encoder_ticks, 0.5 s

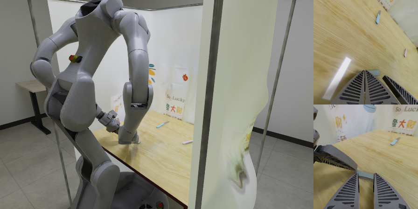R joints -87 -36 -48 -87 3 20 -16, 144 4 45, 63 54 -56, 65 -76 -2, 42. L joints 110 6 7 -108 -37 16 -5, 153 67 37, 56 -37 -74, 24 -79 57, 0. Camera -609 -835 702, 72 60 -34, 64 -77 0
1054,1641,1506,1056,2087,2275,1865,42,3297,2113,2132,814,1621,2230,1993,0

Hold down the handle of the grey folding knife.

1086,1664,1490,1160,2064,2358,1877,42,3292,2114,2130,815,1615,2241,1993,0
